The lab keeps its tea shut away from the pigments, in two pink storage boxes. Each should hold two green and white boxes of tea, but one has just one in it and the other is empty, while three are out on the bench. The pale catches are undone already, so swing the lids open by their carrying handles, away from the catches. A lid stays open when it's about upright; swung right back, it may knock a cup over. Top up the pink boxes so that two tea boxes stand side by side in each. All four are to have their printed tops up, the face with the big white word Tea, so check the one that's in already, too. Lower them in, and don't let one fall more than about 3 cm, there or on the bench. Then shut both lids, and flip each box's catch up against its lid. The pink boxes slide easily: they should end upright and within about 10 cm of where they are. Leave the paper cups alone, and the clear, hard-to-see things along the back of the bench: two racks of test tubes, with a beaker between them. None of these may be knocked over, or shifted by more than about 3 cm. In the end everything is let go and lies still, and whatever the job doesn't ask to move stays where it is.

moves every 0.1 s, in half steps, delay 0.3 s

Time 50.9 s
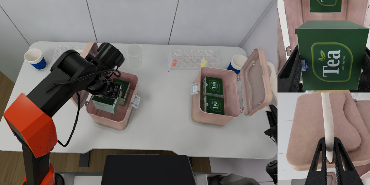C563 R610642313489505599499600495010 L475648325509594533596500472069

R493496502497500484491 L500506500
R487490502496500469491 L500512500
R475484504494500451491 L498522499
R466482505495498438491 L498530499
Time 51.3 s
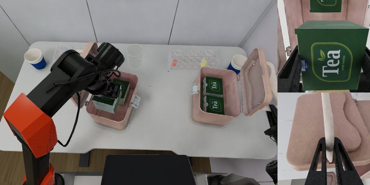C563 R610642313489506599501600495010 L475648325510594533596500472069

R447484506495494432491 L499542497
R435488508494494428491 L497554497
R435496508492494435491 L497556497500500500500
R438502507491494443491 L496552494
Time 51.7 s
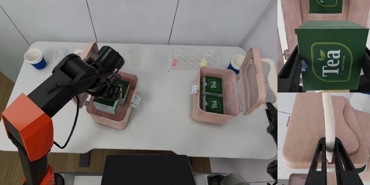C563 R604639314494513599543590491010 L475653326510594533596500472069

R442508507491496448491 L498546495
R447514506492496452491 L499542497
R449518505491494454491 L499540497
R452522504491494454491 L499540497
